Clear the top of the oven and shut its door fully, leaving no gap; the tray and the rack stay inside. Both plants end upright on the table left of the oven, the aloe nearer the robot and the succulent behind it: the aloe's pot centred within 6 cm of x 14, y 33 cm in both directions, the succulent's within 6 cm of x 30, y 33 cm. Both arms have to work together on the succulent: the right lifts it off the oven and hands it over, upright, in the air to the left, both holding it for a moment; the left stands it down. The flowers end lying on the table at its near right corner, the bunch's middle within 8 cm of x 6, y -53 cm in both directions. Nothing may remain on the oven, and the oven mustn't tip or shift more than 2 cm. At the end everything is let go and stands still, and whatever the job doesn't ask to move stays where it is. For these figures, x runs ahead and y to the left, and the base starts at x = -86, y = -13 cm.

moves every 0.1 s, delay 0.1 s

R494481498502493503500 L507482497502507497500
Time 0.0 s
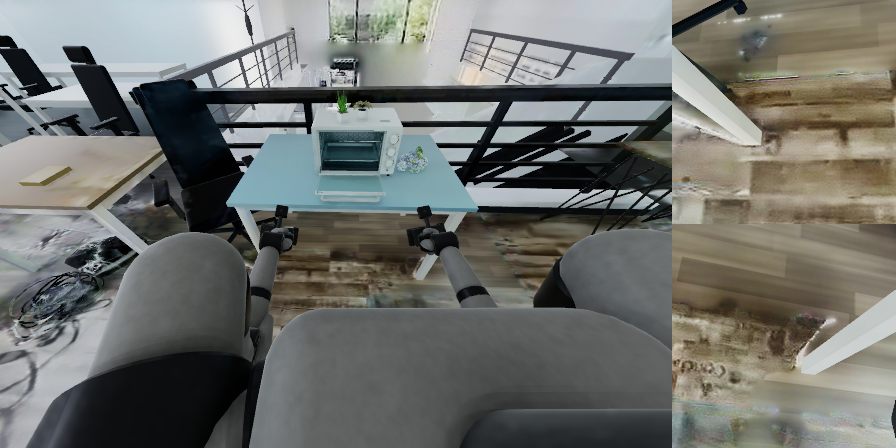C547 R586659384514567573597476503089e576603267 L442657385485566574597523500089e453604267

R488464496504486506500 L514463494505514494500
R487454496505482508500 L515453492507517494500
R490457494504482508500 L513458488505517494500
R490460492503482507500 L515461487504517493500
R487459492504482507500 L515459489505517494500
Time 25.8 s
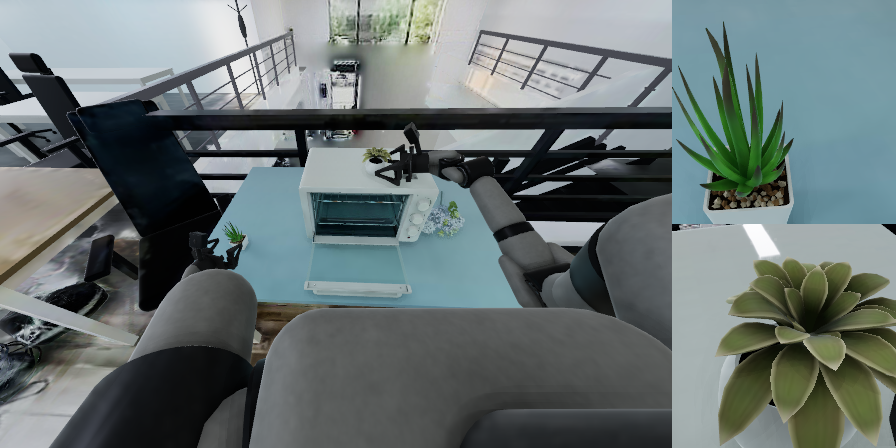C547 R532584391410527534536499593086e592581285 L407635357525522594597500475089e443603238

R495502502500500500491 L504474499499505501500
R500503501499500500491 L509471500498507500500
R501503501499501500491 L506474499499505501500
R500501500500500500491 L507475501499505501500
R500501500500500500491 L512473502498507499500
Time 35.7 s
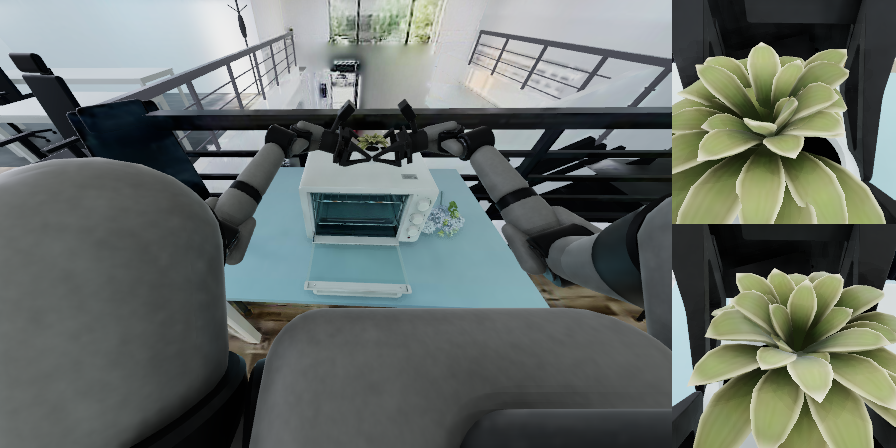C547 R525570386404528503503500600061e592568295 L524571385596529498498500400060e446565301

hold
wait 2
R500501500500499500525
R500501500500499500525
R500500500500500500517
hold
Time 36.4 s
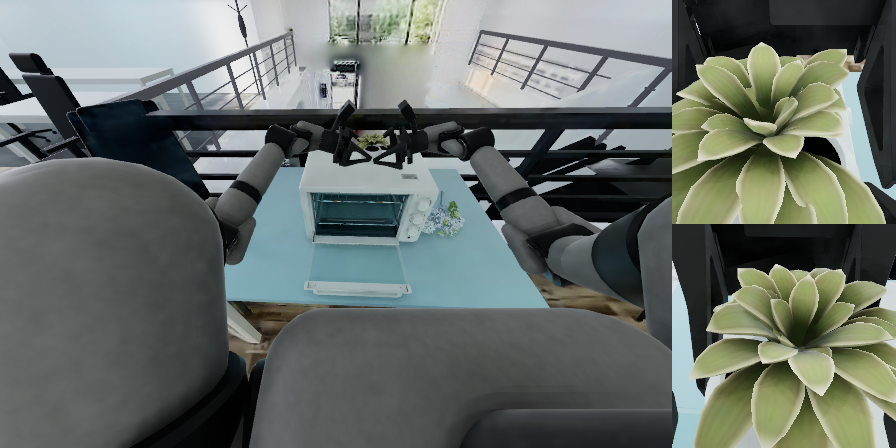C547 R525571385404528502502500600084e592567295 L524571385596529498498500400060e446565301

hold
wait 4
R512499500 L485500503500495500500
R525497500 L470500506500490500500
R534497500 L459501508499487500500
R528498502 L471503505499491500500
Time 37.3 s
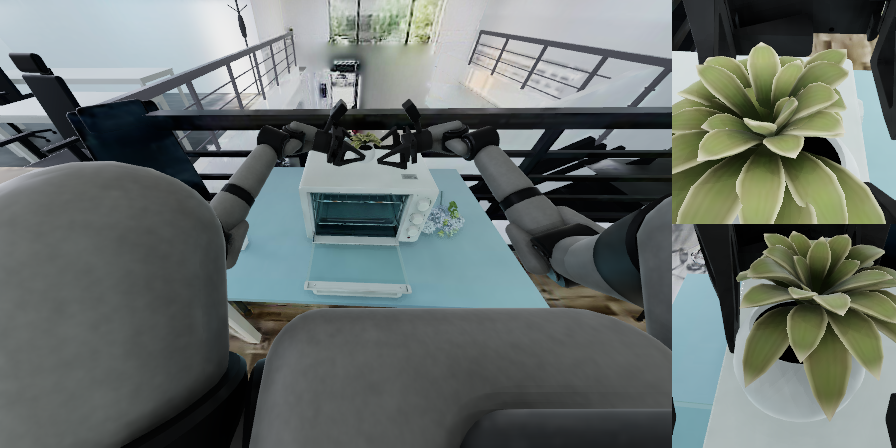C547 R530570385404528501501500600085e593567294 L517570387596529506507500400060e443566298

R524500501 L474502503500492500500
R526499500499501500500e513489495 L470499504500490500500
R534499502499503500500e516486493 L460499508500487500500
R527499503500503499500 L471501505500491500500
R520500502498506499500 L475501503500492500500
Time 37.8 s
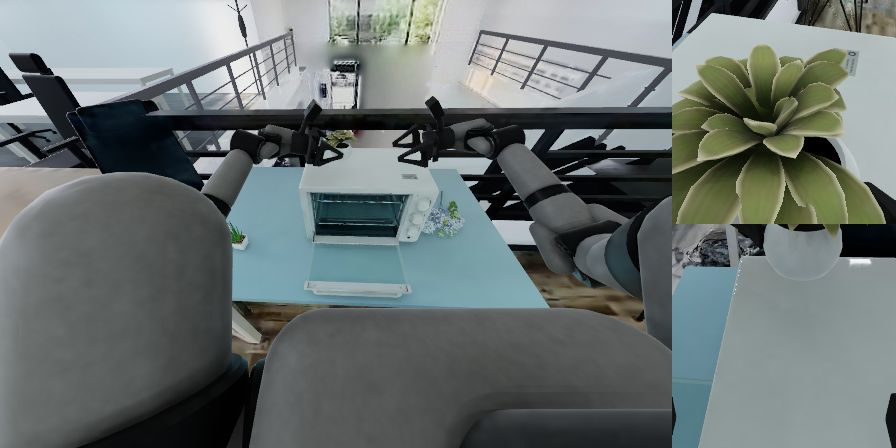C547 R543569385404528503504501600085e599563292 L501571390593529523524500403060e435568292

R520499501497508499500 L471500504500490500500
R526501502496511498500 L460499507500487500500
R520502502497508498500 L472501504499491500500
R519503501496507498500e512492491 L476502503499492500500
R521501502496509499500e513492490 L471500504500490500500
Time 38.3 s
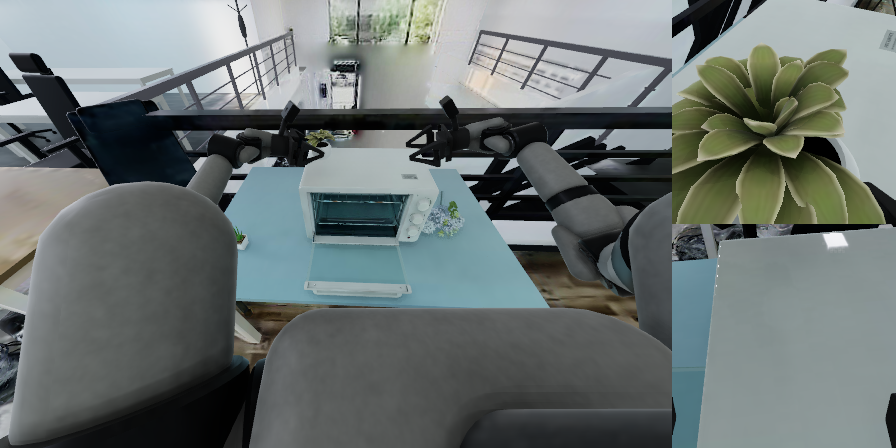C547 R551569385405530512515506599085e604561288 L488571393588529537539500408060e430569286

R527503502495511497500 L460498507501487500500
R518502501497507498500 L472500504500492500500
R519503502497508499500 L477501503499493500500
R522502502496510499500 L471500504499490500500
R527502502496511498500 L460498507501487501500
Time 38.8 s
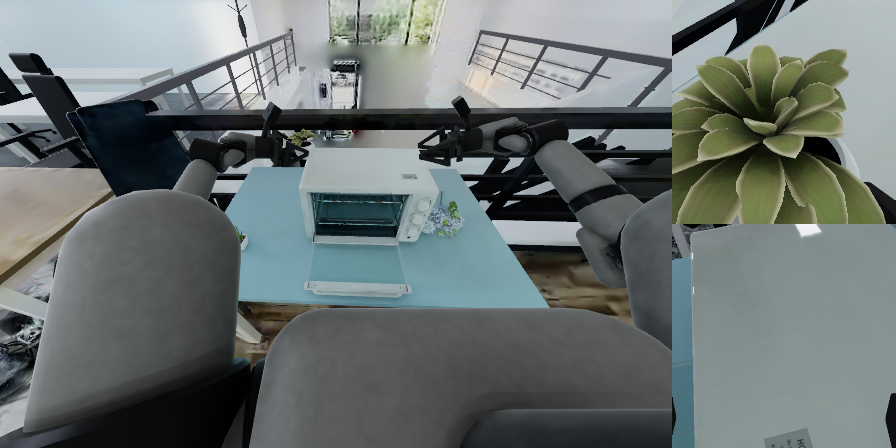C547 R560569386409533523528512595085e608558284 L473571395581529551554499416060e427571282

R520501502497507498500 L473500504501492500500
R519502502497507498500 L476503503500492500500
R522502502496509498500 L470502505499489500500
R528501502496512498500 L461501507500487500500
R519501502497508498500 L475500504500492500500
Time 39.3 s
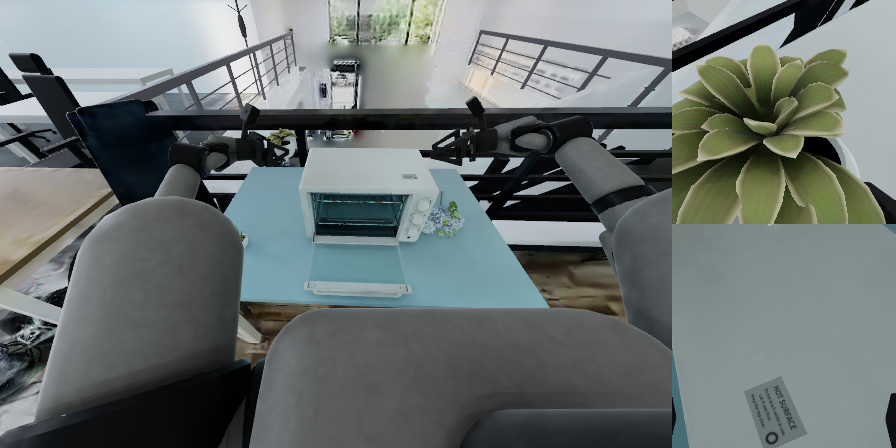C547 R570570386414538533542517589085e612556280 L457572398569530565569500427060e425572278

R518503501497507498500 L476506505500491500500
R524503502496510498500 L471511507500487500500
R528502502495512498500 L468513507500486499500e506513496
R530505502495513497500 L474518507500484499500
R530508502494514497500 L477521507500481499500
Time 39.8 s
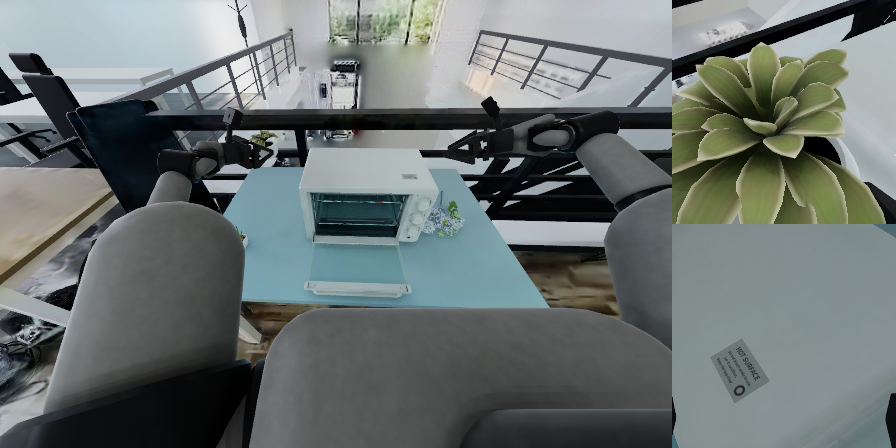C547 R580570387421543544556521580085e614555277 L443575402555529578582500443060e425575276

R532513501493516497500 L481526507500481499500
R530515501493516497500 L482526508500481500500
R525517501493516497500 L484529508500480500500
R522519502493516497500 L486532508501480500500
R518520502493515497495 L490535508501481499500
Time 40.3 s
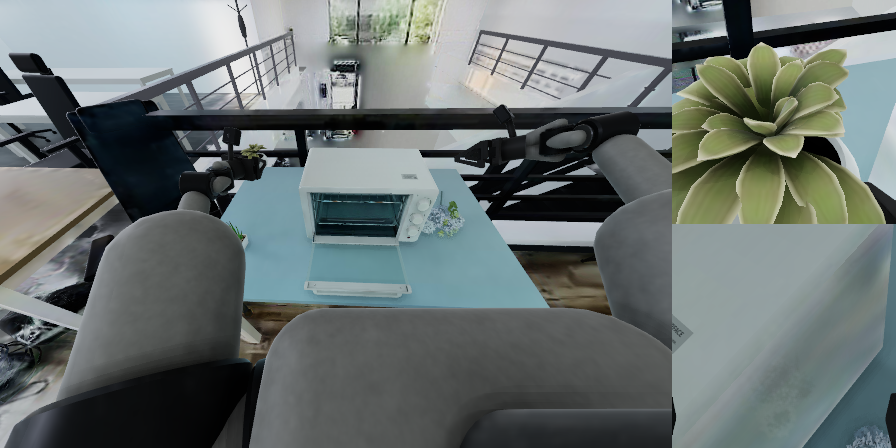C547 R594577388437553557576526560085e616555274 L432588406524530592597501475060e433585275

R516521502493515498495 L489537508500480499500
R508514501496509499493 L495520505500488499500
R508516500496510499492 L495517506501489499500
R510521501495513498494 L488520508502484500500
R506517500496509499500 L493518506501488500500
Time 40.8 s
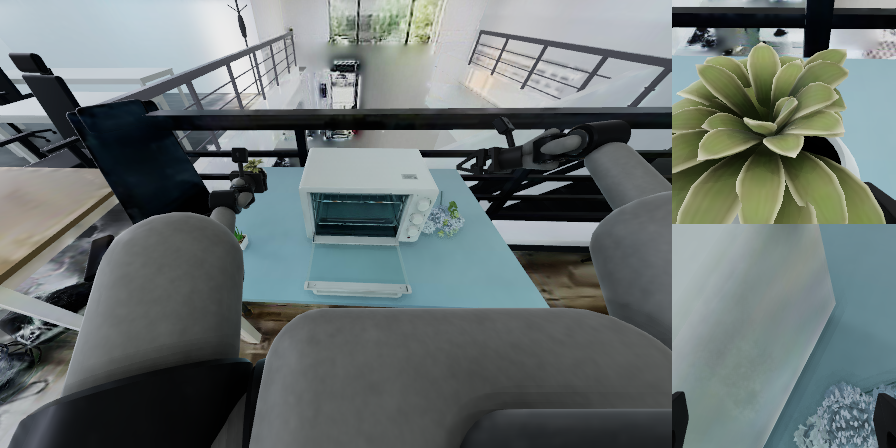C547 R600586389453561564588528539073e614560275 L426603408497530595600500503060e442591278

R504521500495509499495 L499521507501489499500
R509524502494513498495 L490520510502484500500
R505517502496509499500 L493516507501488500500
R506520500496510500500e487520505 L497517506501488500500e527500516
R512526500494514498500e483523507 L491518508503483501500e533494524
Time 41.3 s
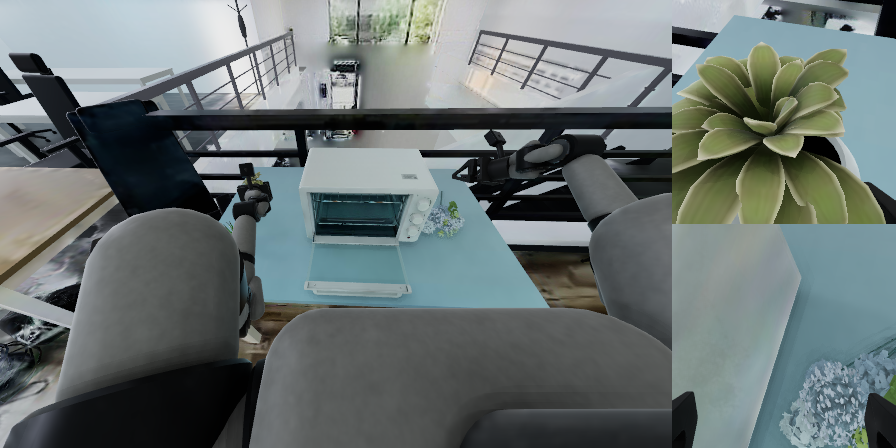C547 R602595389465567566593528522067e610567277 L422617410475531592597501526060e452592283

R506522500495510499500 L499517507501488499500
R502523499495508500495 L506519507501495498500
R509523500495511498495 L496518507502494500500
R507523500495511498493 L492523504501493501500e514473530
R507520500495510498492 L501526504501497500500e511483526
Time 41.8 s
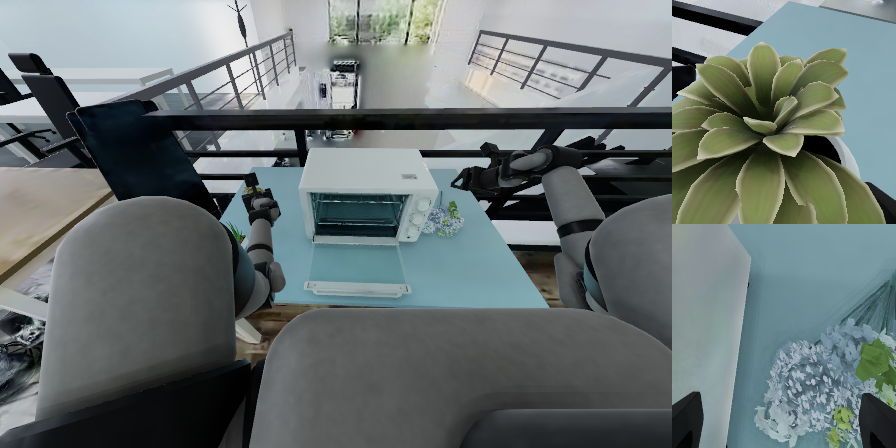C547 R605605390478573565597526503062e603575280 L417630411459531586590501543060e460587293

R509520500495510498493 L507524509
R509523500496511499500 L506526507502502499500
R505516501498507500500 L501517507502500501500
R501512501499503501500 L499511505
R505514501498505499495 L500517503501500500500
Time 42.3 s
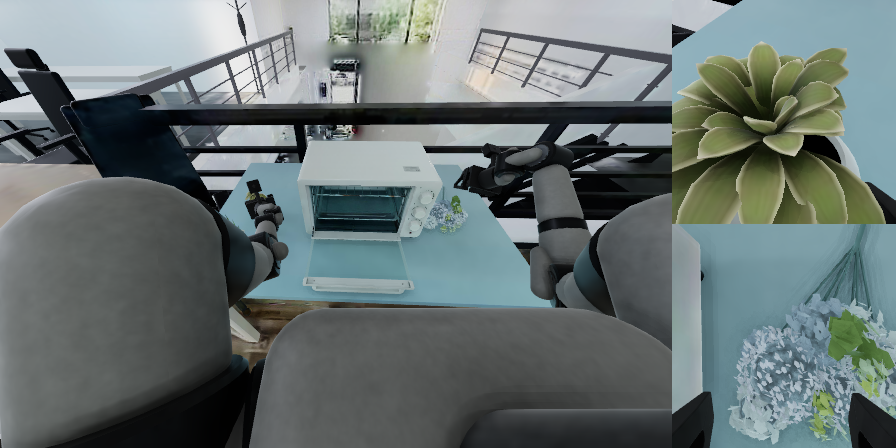C547 R604603387489577562597523488054e594576282 L416634410458532585590500544060e460576299

R506510500498505499495 L500511504502500501500
R503513501498505500500 L500517504
R505515500497506500500 L501520503
R505516500497507499500e478528517 L501521503
R502515500498505500500e478525515 L501518503
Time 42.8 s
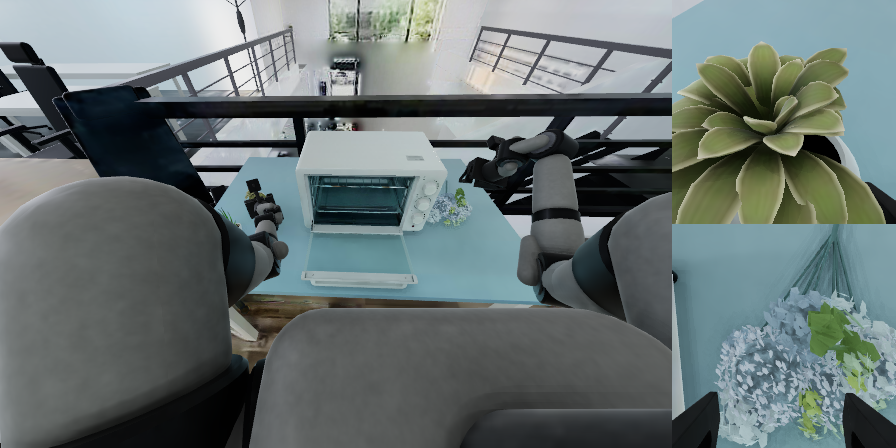C547 R608600393495580560596520480049e593576292 L416635413456531585589500546060e462577302

R499515502498505501500 L500509503501500500522
R500512503499505500500 L501505502500500500522
R504510501498505499500 L501502501500500500515
R506511499498505499500
R507510499498505499500e485504506
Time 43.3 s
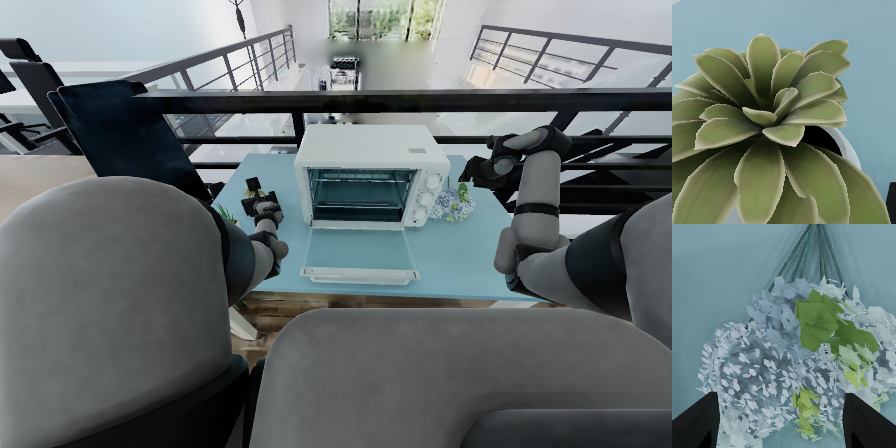C547 R607600386501582557594519472049e583577290 L416632410458529586590500544081e460576298

R506509500498505499500e483503507
R499509500498504501500
R498504501
R503503499
R505503498
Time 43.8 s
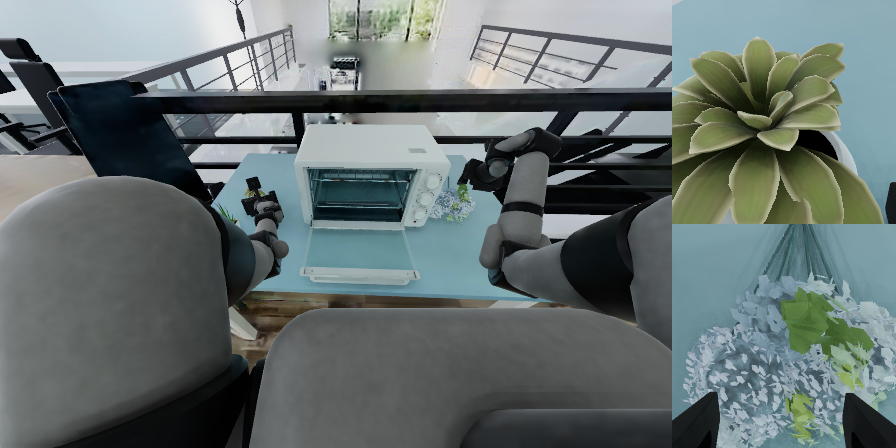C547 R608602387504583556592518466049e577578292 L416632410458529586590500544081e460576299

R505503498
R505503498
R503502499
R502501499
hold
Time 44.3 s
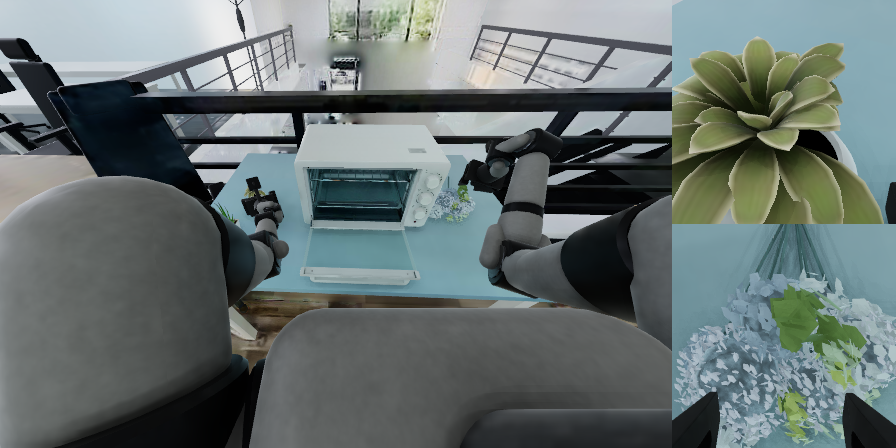C547 R609603386505583555592517465049e577578292 L416632410458529586590500544081e460577298

hold
hold
L507499491
L513498482
L521497469499502499500e522565443
L522505459497503498500e525552446
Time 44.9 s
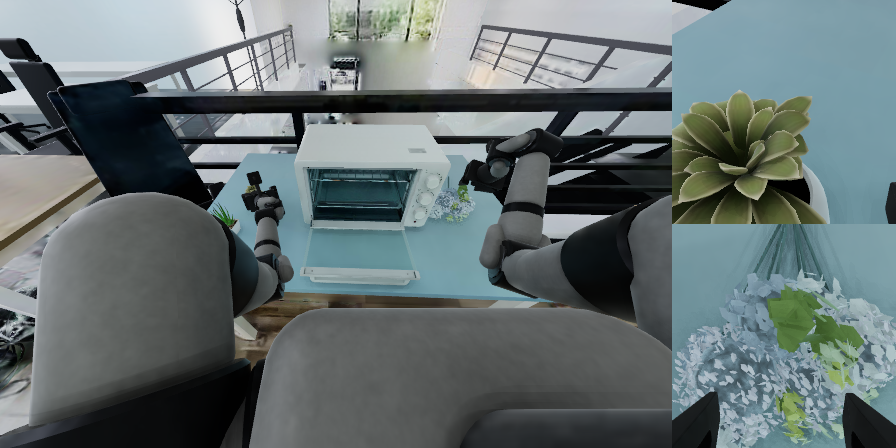C547 R609603386505583555592517465049e578578292 L418625409458527587590501543081e462587290

L523502464497504498500
L520479476498509499495
L517457485498514499495
L512445488499515500491e489509483
L513448487498516500491e485504489
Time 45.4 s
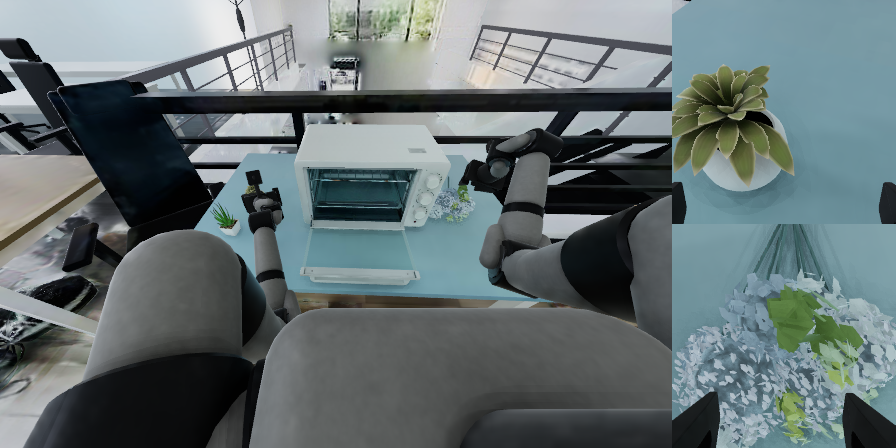C547 R609603386505583555592517465049e578578292 L428613396471531591595500530074e466602272

L515453483498517500491
L512453478498517501491
L511467476498519500491
L510481475499520500491
L507496474499520501491
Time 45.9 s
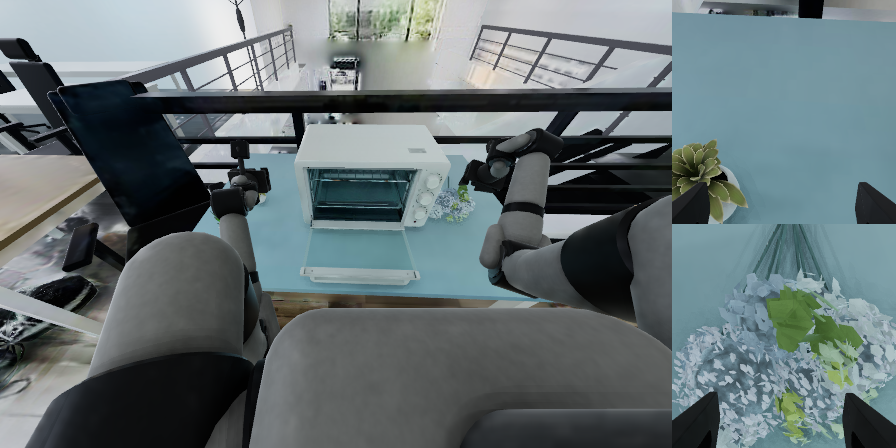C547 R609603386505583555592517465049e578577292 L434589387500532595600499500055e456603266

L508502474499520501491
L508504473500520500491
L508505471500521500491
L508509469500521501491e475496468
L508509469500521501491
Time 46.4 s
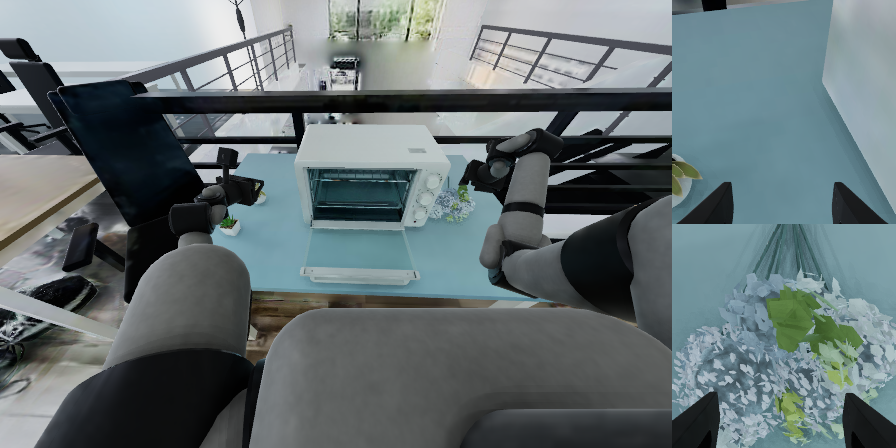C547 R609603386505583555592517465049e578577292 L437589374532532589594499466037e444602253

L509509469500521500491
L508509469500521500491
L508513470499521500491
L509514471499520500491
L510514473500520500491
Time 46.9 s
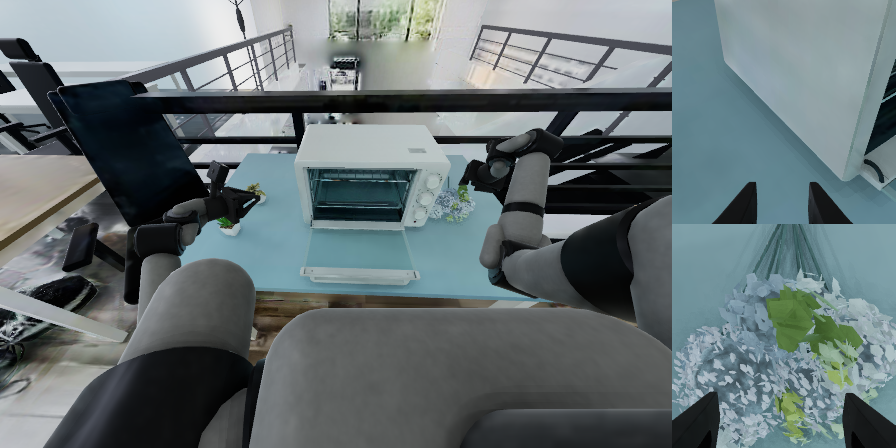C547 R609603386505583555592517465049e578577292 L441591359561531572576500435018e436599242

L510515474500521500493
L512521474499514500495
L514524474499508500495
L518528472499505500495
L512519481500503499500
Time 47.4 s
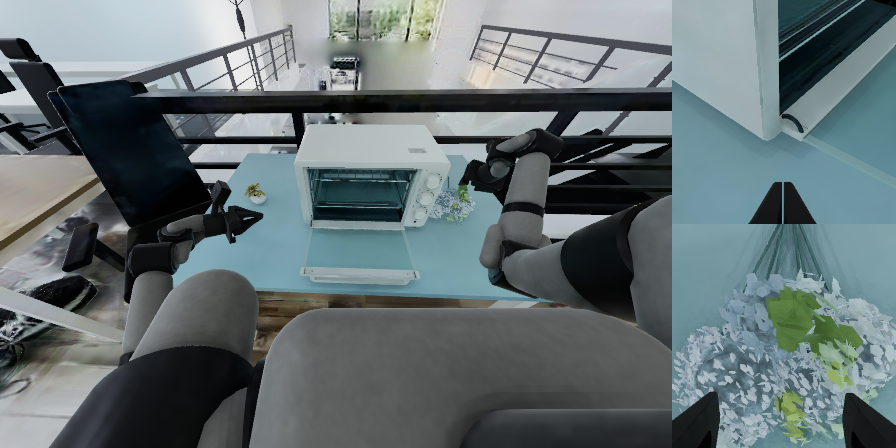C547 R609603386505583555592517465049e578577292 L446599347576532556559500419000e434598234

L513520485500504499500e502500483
L516525485500505500500e501499484
L520533481499505500506
L512524486
L512522487499502500500
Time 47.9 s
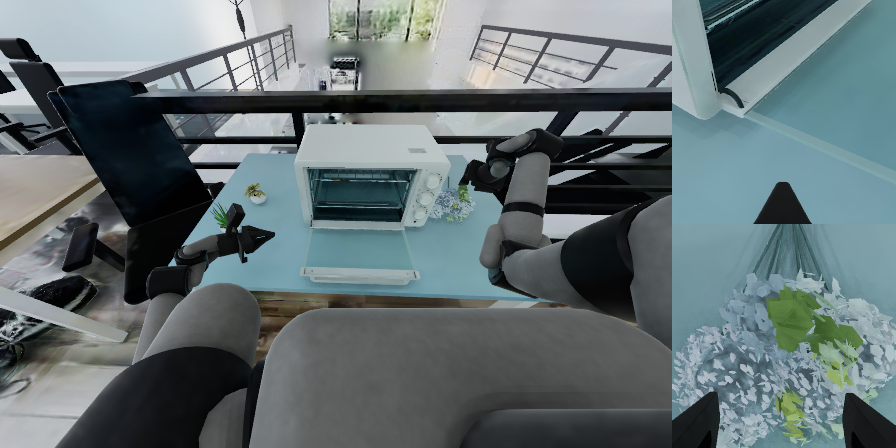C547 R609603386505583555592517465049e578577292 L453610339580531551553500416000e437599226

L515526486500503501500
L519531482499504500500
L512523487
L509518490500502500500
L510517491
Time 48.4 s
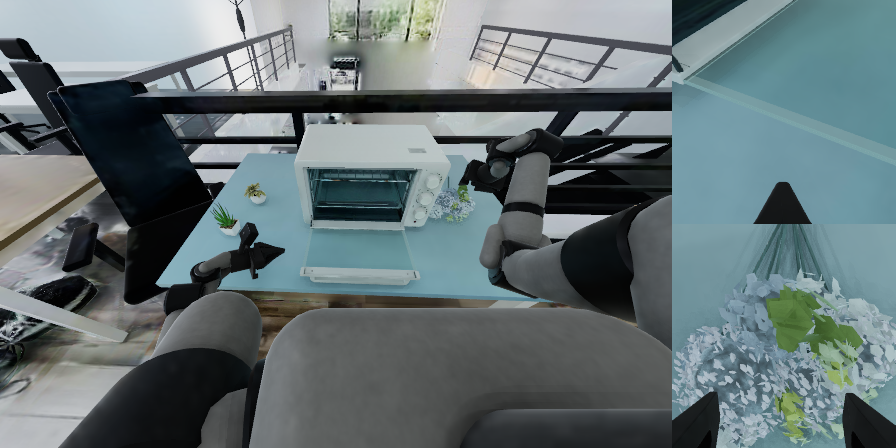C547 R609603386505583555592517465049e578577292 L459620333582533547550500413000e439600221

L510517490499502499500
L507515491
L506512493500502500500
L506510494
L505509495
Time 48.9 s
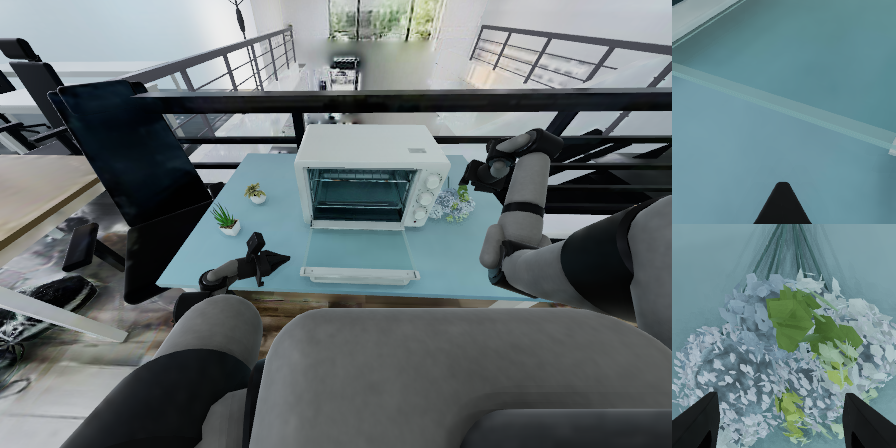C547 R609603386505583555592517465049e578577292 L462626330583533545548500412000e441600219

L505508495
L505508495500501499500
L505509495
L504507496
L503504497
